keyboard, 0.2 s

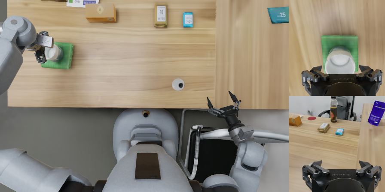R 345 876 -13, -22 57 79, 96 0 27, 102. L -481 930 204, -17 99 2, -13 0 -99, 102. Camera 1061, 0 100 -3, 100 0 0

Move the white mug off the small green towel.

L> a1 f9 s1
